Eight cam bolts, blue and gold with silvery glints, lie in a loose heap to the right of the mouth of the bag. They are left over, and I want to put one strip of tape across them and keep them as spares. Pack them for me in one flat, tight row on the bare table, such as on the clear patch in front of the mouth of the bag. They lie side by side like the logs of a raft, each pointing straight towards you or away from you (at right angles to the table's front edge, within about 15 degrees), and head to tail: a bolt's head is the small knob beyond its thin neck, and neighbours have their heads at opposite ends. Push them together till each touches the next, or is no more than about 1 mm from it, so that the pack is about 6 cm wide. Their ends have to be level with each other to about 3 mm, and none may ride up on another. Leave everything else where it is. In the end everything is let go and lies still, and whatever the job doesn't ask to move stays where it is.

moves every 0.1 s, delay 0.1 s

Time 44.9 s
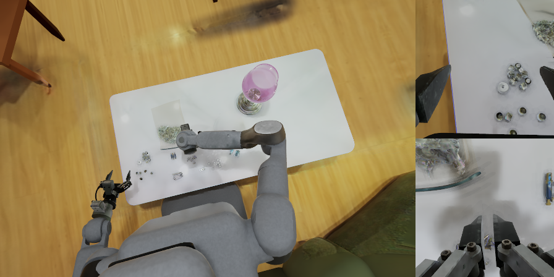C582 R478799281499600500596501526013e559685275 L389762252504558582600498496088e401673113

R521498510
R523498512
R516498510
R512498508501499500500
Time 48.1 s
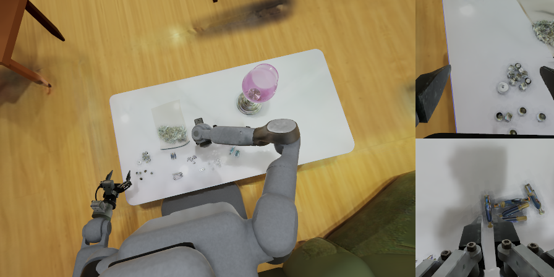C582 R494803289499600500596501528013e569680275 L389762252504558582600498496088e401673113

R499504501
R499502500
R499501499
R499501499
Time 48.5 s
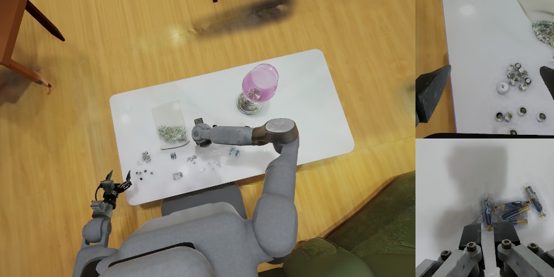C582 R494805289499600500596500529013e568680276 L389762252504558582600498496088e401673113

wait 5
R500501499
R500502499
R500503499
R500504500
R500504500
R500504500
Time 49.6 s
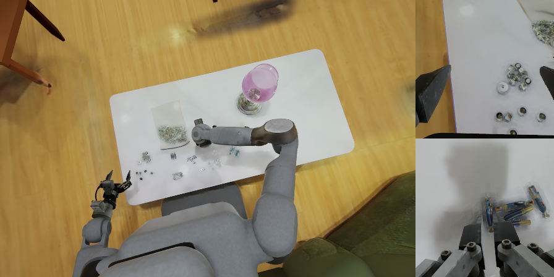C582 R494806289499600500596501529013e567680276 L389762252504558582600498496088e401673113

R500504500e497496504
R500503500e497495504
hold
hold
